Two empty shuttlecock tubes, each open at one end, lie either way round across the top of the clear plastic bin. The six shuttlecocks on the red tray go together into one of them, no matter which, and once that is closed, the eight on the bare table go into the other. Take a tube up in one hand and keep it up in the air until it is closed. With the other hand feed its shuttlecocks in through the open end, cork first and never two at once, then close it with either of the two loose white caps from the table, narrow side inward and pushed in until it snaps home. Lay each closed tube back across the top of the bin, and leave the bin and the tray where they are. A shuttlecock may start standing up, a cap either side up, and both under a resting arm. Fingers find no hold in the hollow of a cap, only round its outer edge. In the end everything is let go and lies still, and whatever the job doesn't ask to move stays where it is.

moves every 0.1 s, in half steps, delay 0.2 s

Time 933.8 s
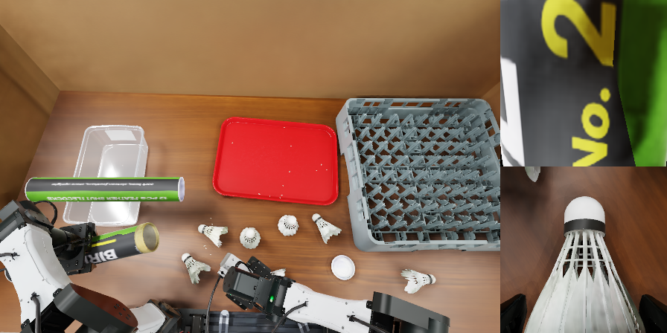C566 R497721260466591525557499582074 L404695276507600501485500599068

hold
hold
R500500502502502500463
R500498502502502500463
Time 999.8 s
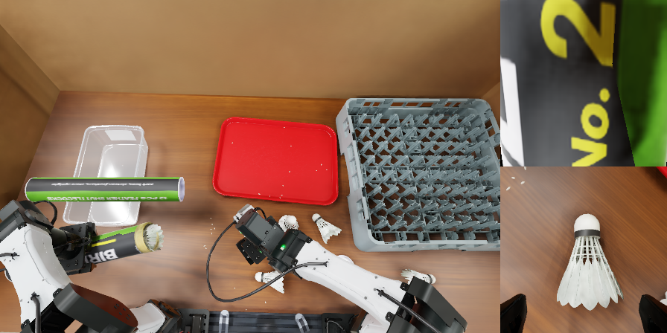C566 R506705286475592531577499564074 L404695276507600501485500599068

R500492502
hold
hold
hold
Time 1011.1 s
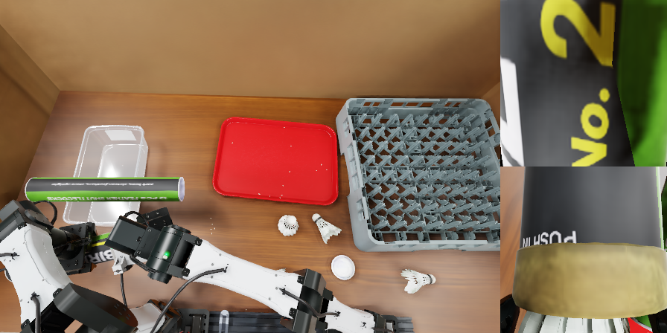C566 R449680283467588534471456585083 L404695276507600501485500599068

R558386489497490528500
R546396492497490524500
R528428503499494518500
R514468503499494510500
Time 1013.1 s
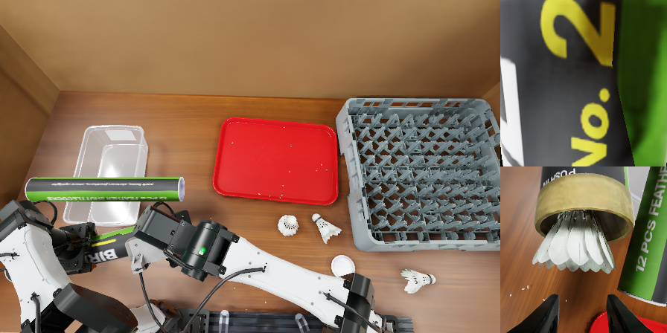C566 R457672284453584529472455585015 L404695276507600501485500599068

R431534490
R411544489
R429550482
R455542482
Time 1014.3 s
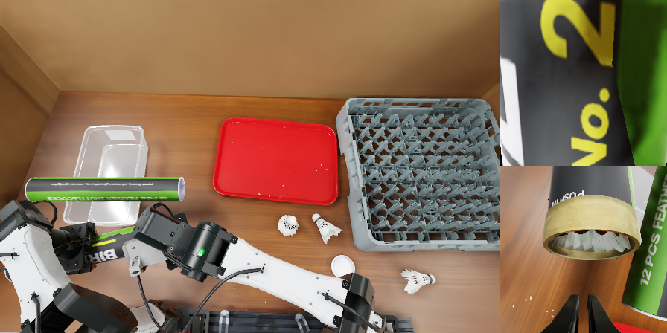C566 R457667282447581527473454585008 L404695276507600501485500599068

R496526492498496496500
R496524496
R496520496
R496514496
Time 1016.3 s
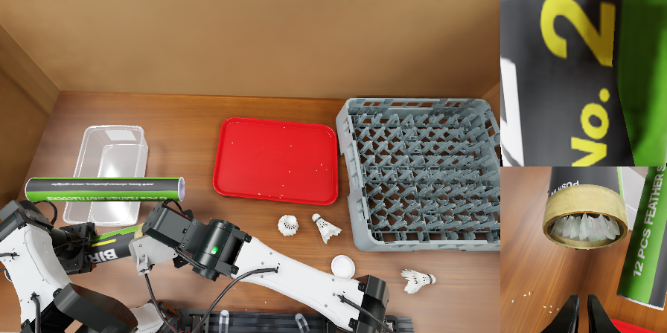C566 R458668281447581525472455585019 L404695276507600501485500599068

R592478497486518505526
R592464493486518509514
R588470489486518509500
R585484486484518509500
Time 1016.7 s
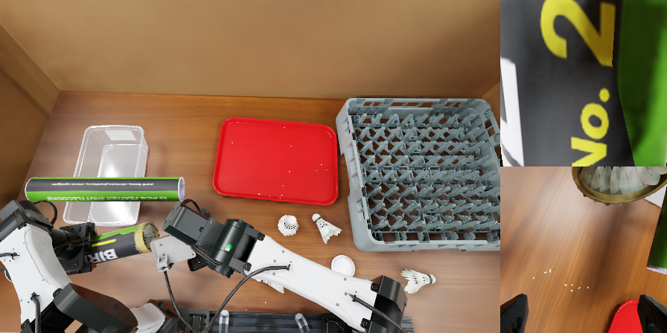C566 R470674281453586521473464589073 L404695276507600501485500599068

R587496481484518507500
R585496480484518507500
R581496478484518507500
R581500476484520507500
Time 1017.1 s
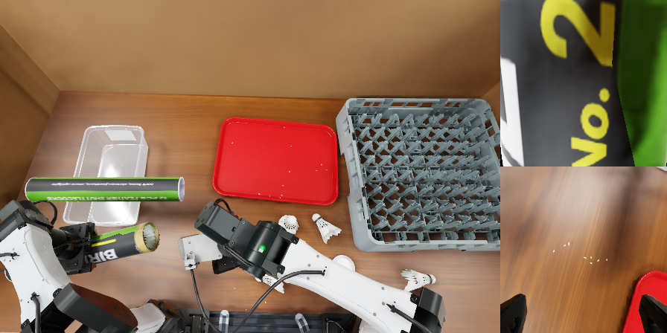C566 R484676278455588518481471594074 L404695276507600501485500599068

R579504474484520507500
R577510472484520507500
R574512468484518507500
R572514468486518507500
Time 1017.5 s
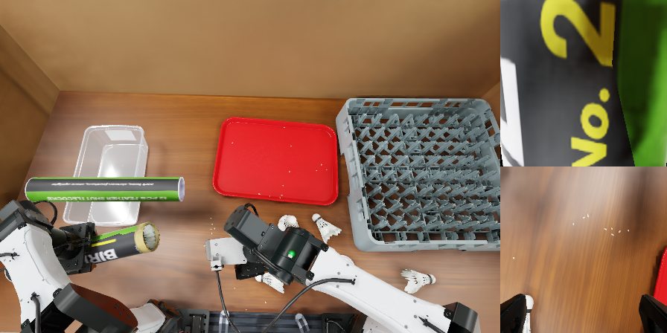C566 R497679274457589514489479597074 L404695276507600501485500599068

R570518466486518507500
R568520464484520507500
R564524465484520507500
R562528463484520507500
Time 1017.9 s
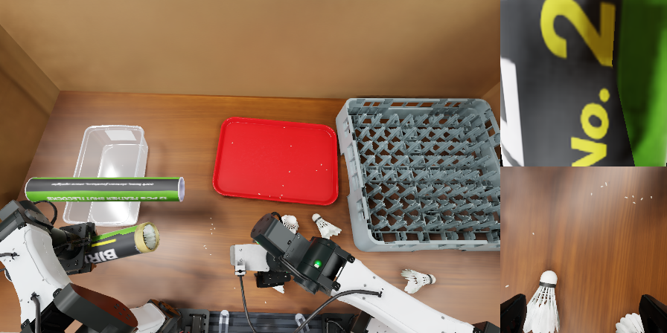C566 R509684269459590511497487599074 L404695276507600501485500599068

R560530463486518505500
R554530465486518505500
R537518474490514507500
R521522483492510506500
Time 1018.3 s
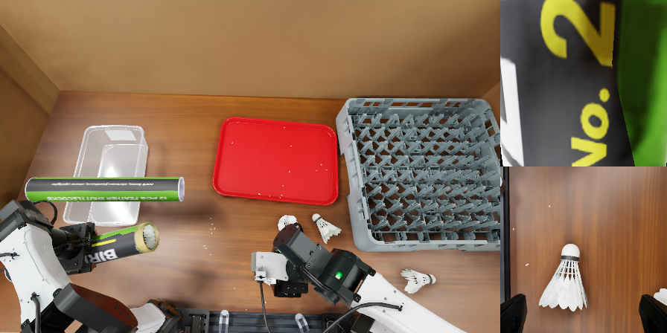C566 R520691263459591507505494600074 L404695276507600501485500599068

R512524491496508506500
R512528491496506504500
R512524491496506502500
R510516493498506504500
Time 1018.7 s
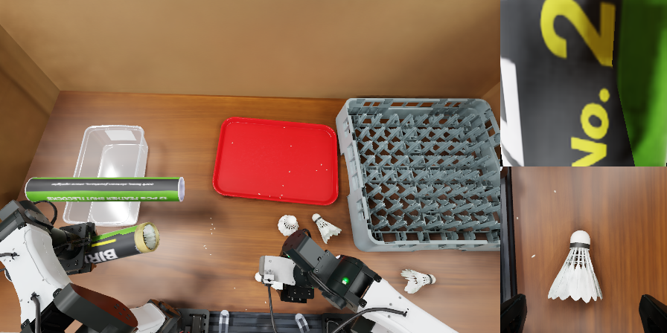C566 R524696260459591506509498600074 L404695276507600501485500599068

R508512496498506504500
R508510498498506504500
R506510498500506504500
R506512496500506504500
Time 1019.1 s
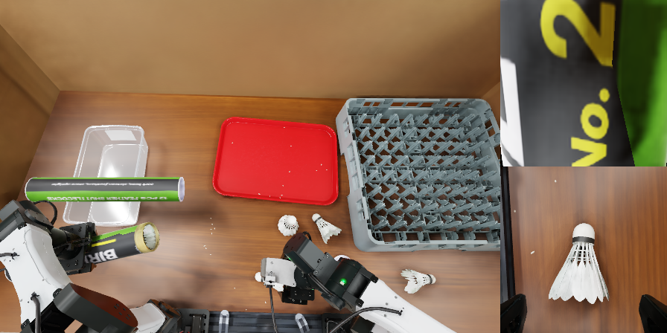C566 R525700260459591505509499600074 L404695276507600501485500599068

R506510496498506504500
R506502496
R504496498
R502494500
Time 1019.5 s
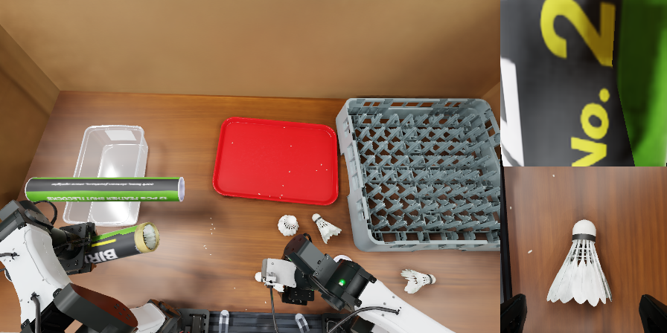C566 R525703259459591505510500599074 L404695276507600501485500599068

R504494500
R504494500
R502496500
hold
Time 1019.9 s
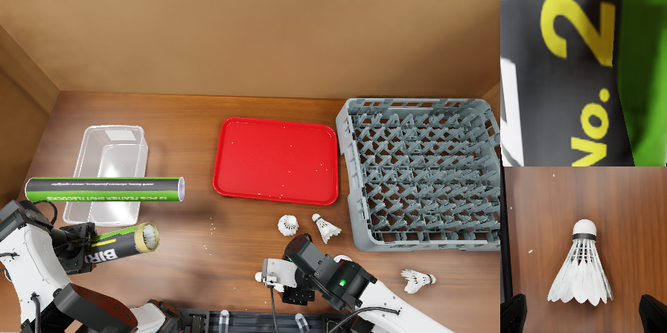C566 R525703259458591505511500599074 L404695276507600501485500599068

hold
hold
hold
R500528498
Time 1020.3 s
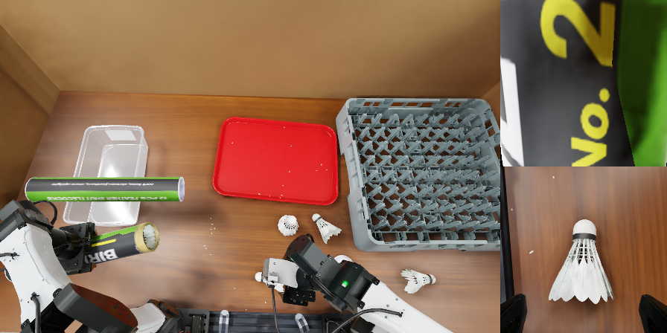C566 R525702259457590505512500599074 L404695276507600501485500599068

R500552498502504500500
R504566492498504496500
R508548492496504492500
R508542492496504492500
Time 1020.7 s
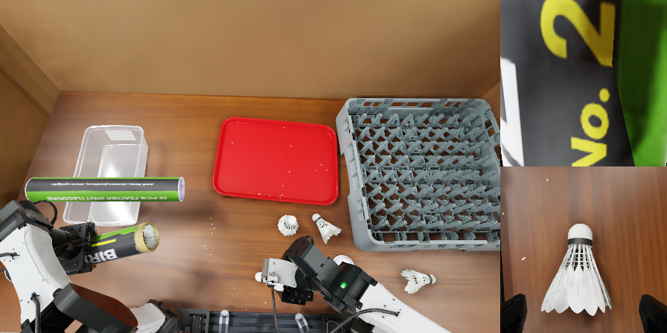C566 R525707260455589508514498599074 L404695276507600501485500599068

R502538496500502494500
R504542494500502492500
R506538492500500492500
R506532494500500492500
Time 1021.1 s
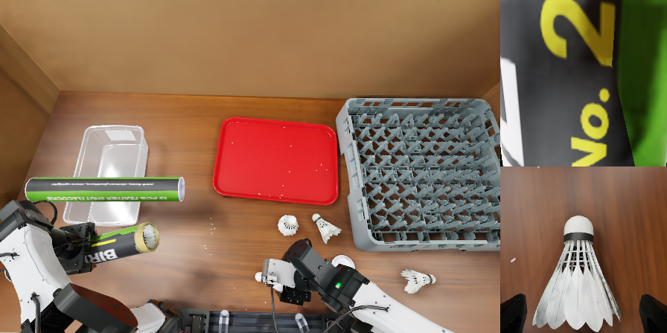C566 R525713259455589508516500599074 L404695276507600501485500599068

R504528494500500494500
R504528494500500494500
R504526494500500494500
R504526492500500492500
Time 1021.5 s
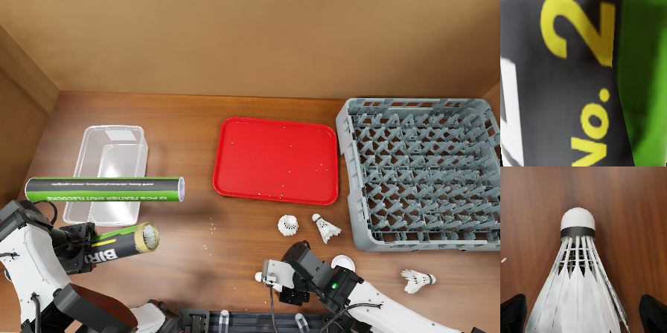C566 R525717259455589508518500598074 L404695276507600501485500599068

R504520494500498492500
R504516494500498492500
R504510496500498494500
R504510496
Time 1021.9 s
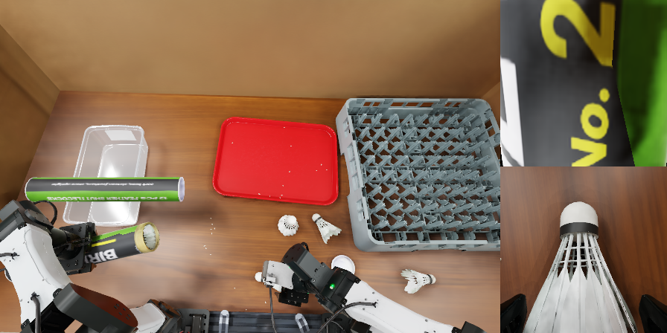C566 R525719259456589508518500598074 L404695276507600501485500599068

R502508496
R502508496
R502506498
hold
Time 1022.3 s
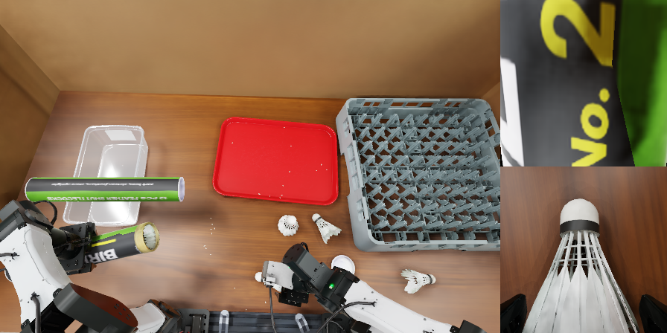C566 R525720258457590508518500598074 L404695276507600501485500599068

hold
hold
hold
R498500500502500500463
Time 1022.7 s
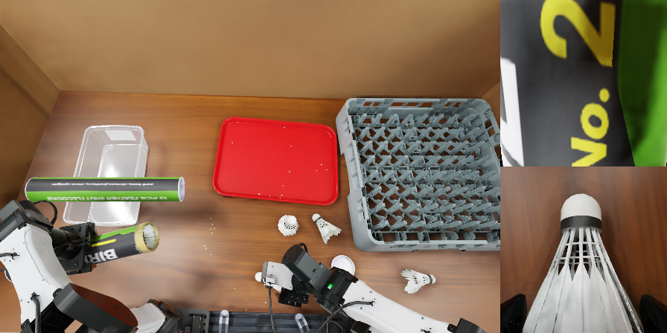C566 R526720258458590508518500598074 L404695276507600501485500599068

R498498500502500500463
R500498500500500500483
hold
hold
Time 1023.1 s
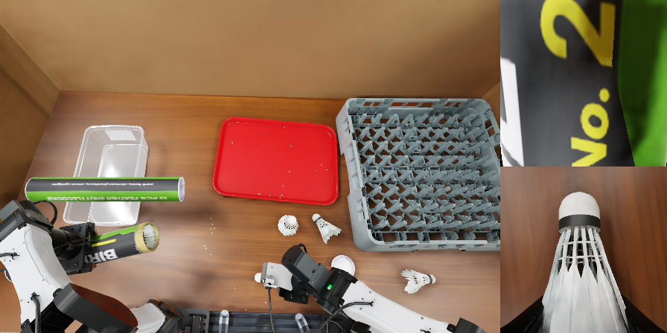C566 R525720258458591508517499598041 L404695276507600501485500599068

R500498502
R492452506502500504506
R485406513504498506500
R456376534512494507500
R429366554518488509500
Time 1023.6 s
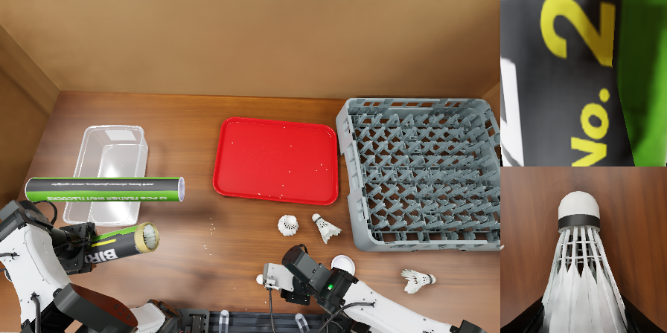C566 R527719257462592505517501598041 L404695276507600501485500599068

R448412539516488505500
R473458521510492501500
R492486506506494500500
R492488506504496500500
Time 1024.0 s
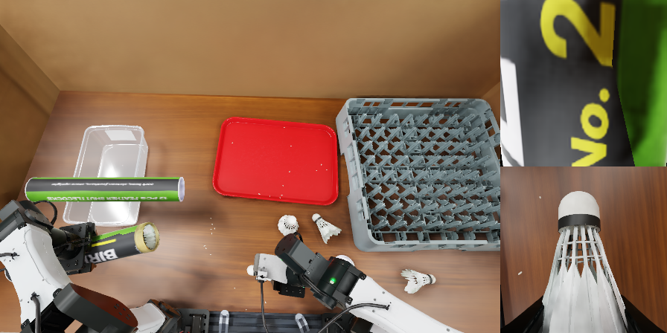C566 R520702262459591509515496599041 L404695276507600501485500599068

R490486507506496502500
R488486507504496502500
R490488507504496502500
R494492504
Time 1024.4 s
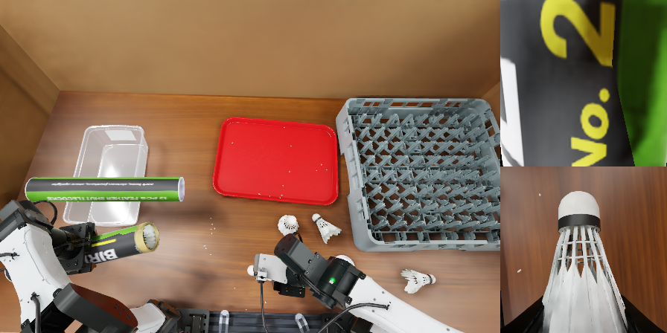C566 R520702262459591510514496599041 L404695276507600501485500599068

hold
hold
hold
R471472522506494498500
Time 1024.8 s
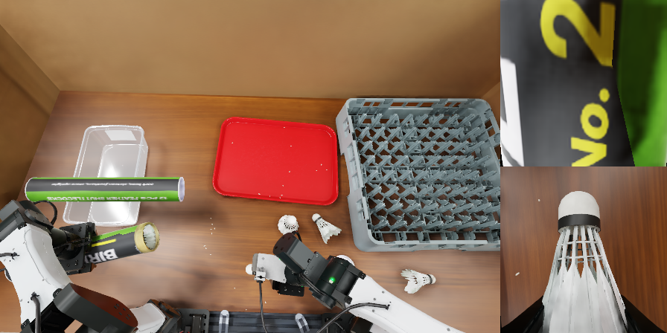C566 R519701263458590510513494599041 L404695276507600501485500599068

R444444541514486495500
R421424558520482495500
R421422560524480495500
R419428560524478493500
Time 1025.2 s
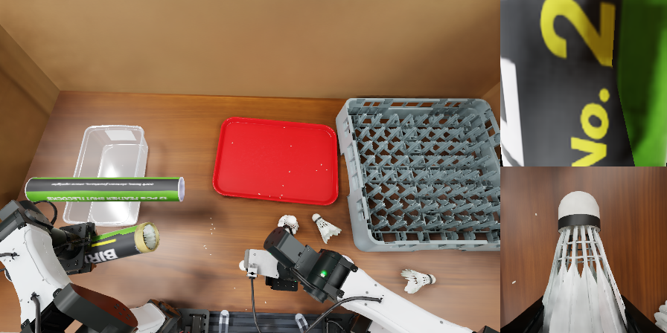C566 R513695267460591511508491599041 L404695276507600501485500599068

R419432560526478491500
R413436559525476489500
R411438557527476489500
R416450548527476489500
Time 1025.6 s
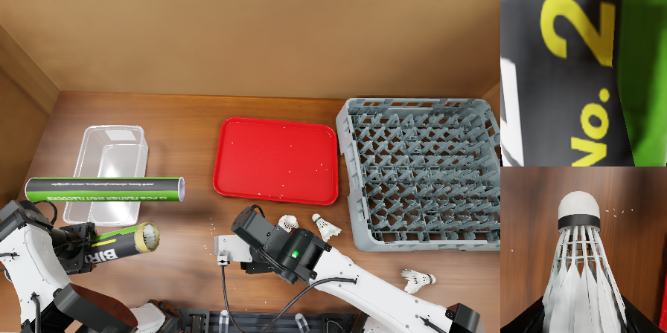C566 R498681277461591517496480598041 L404695276507600501485500599068

R426460542526478491500
R436466535521480489500
R431482528518486491500
R423496518516488493500
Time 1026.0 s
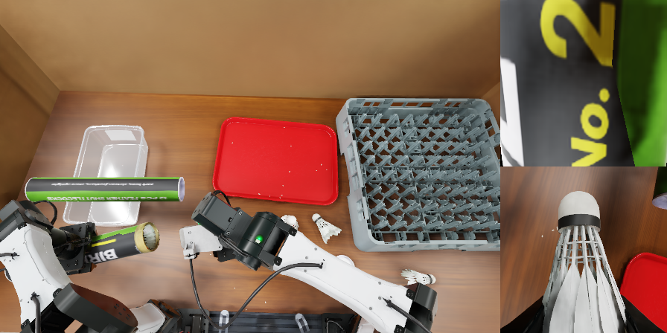C566 R482671285463590524480467592041 L404695276507600501485500599068

R424510508512492493500
R426522500508496494500
R426526498504500496500
R432530496
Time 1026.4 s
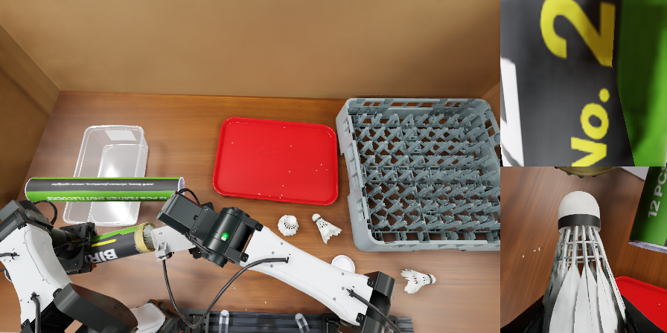C566 R470670286463589527473462589041 L404695276507600501485500599068

R454526498
R462522498500506498500
R466516500500508500500
R464518500500508500500
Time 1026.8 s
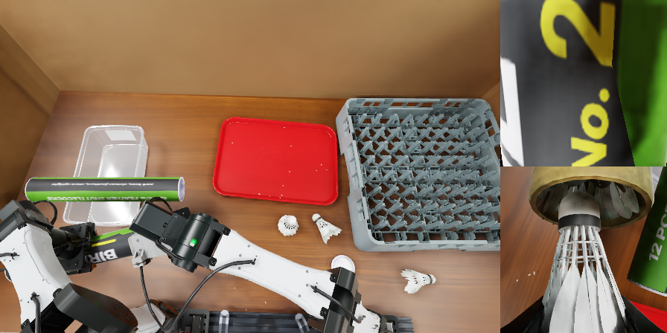C566 R458674284464589528470461587041 L404695276507600501485500599068

R470522498498506498500
R476522499498506498500
R480518501498506500500
R484516501498506500500
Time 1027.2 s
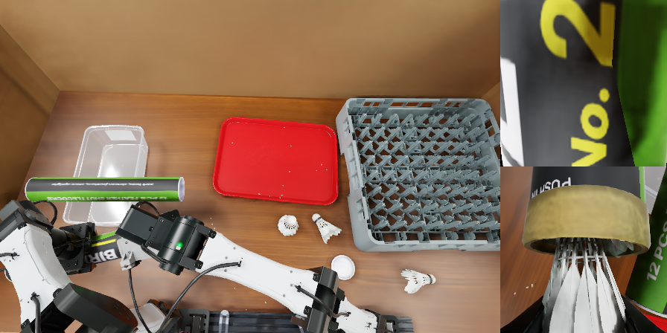C566 R453675284464589528470461587041 L404695276507600501485500599068

R484516501498506500500
R484518499498506498500
R484520499498506498500
R488518501498506498500
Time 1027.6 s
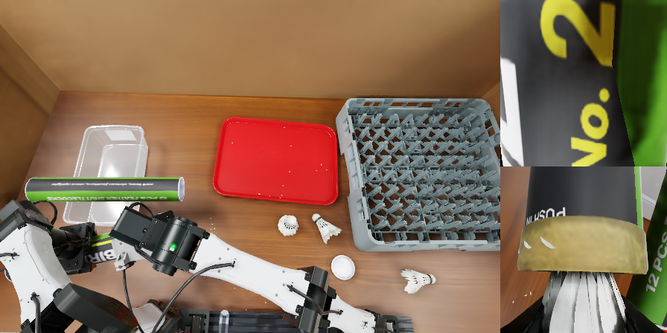C566 R450675283464589528471460587041 L404695276507600501485500599068

R494516502498506500500
R498512502
R500514502
R502516500498506496500
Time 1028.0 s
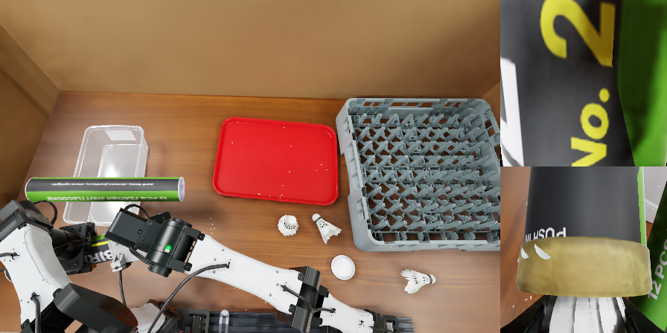C566 R448676283464589528471460587041 L404695276507600501485500599068

R504516500498506496500
R502514502
R500512502
R500512502
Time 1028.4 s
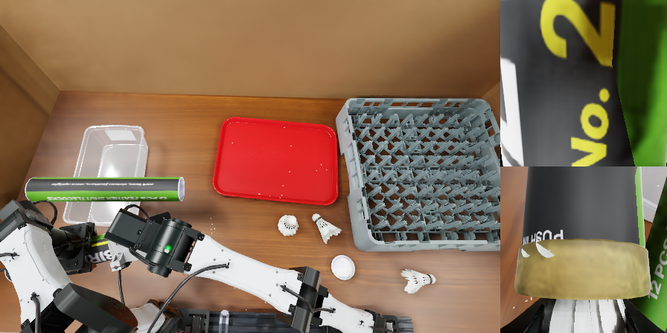C566 R448676283464589529473460588041 L404695276507600501485500599068

R500510500
R500506500
R500504500
R500504500
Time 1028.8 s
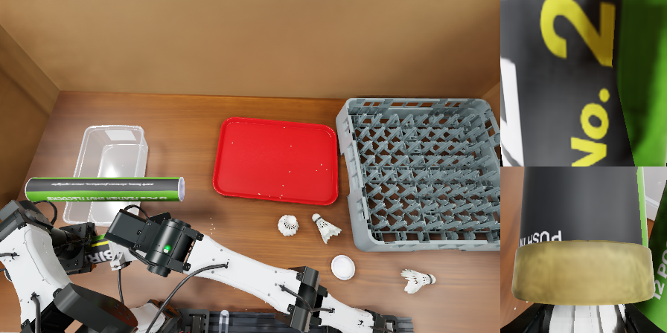C566 R448677283465589529474461588041 L403695276507600501485500599068

R500504500
hold
hold
hold
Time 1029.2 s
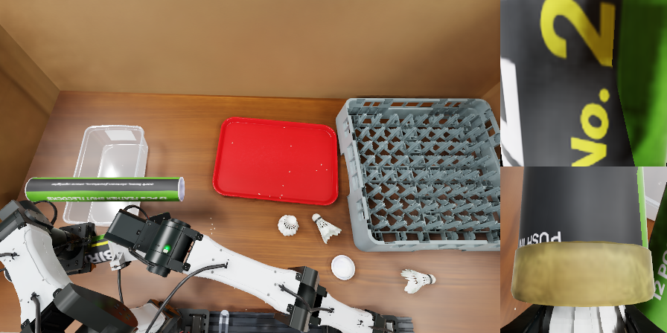C566 R448677283465589529474461588041 L403695276506600501485500599068

hold
R502502502500498500540
R502502500500498500540
R502500500500498500523
R500492500
R514466493500498508500
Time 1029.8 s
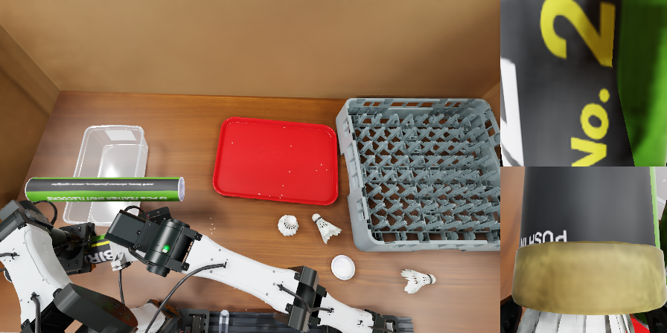C566 R449679283466590528473462588081 L403695276506600501485500599068

R527444487499496512500
R551416485497494516500
R560382491497492526500
R546394494499492526500
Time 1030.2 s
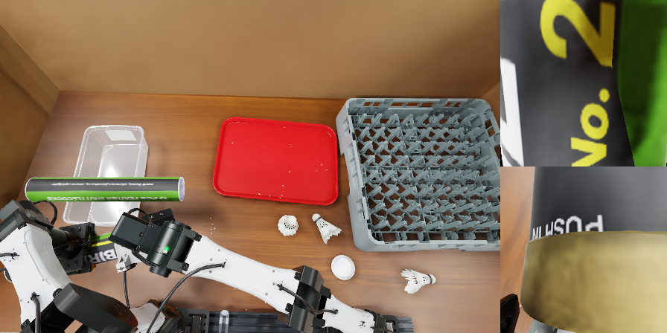C566 R452681281468591527471464589083 L403695276507600501485500599068

R528426501499496518500
R514464501499498510500
R508482500496498504500
R508480502
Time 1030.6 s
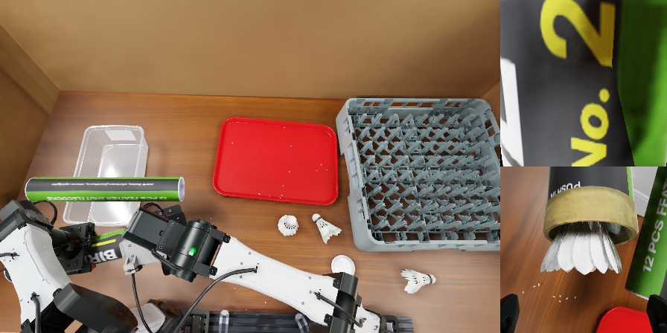C566 R456670280459587526473461588083 L403695276507600501485500599068

R506474502498498506500
R506476502
R506476502
R506476500
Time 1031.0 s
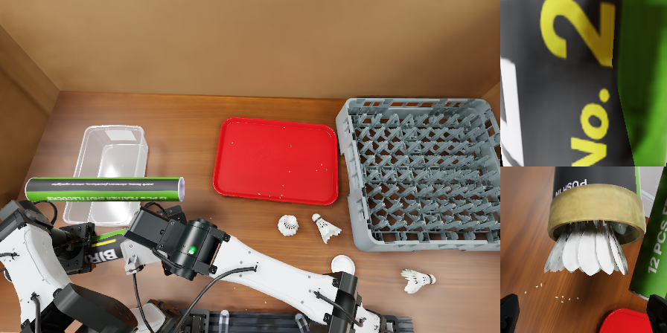C566 R457670280459588525472462588083 L403695276507600501485500599068

R504482500
R502490500
hold
hold
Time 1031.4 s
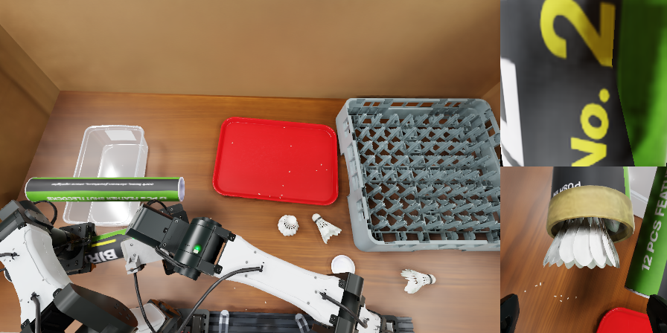C566 R457667280457587525472461588083 L403695276507600501485500599068

hold
R500514508500500502460
R499526516498500504460
R499540518498500502460
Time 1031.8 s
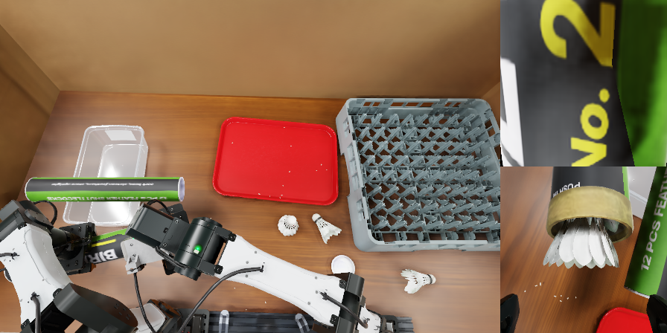C566 R457667281456586525473461588062 L403695276507600501485500599068

R497548514496498500465
R476546503498498500477
R458540494498496500494
R433544489
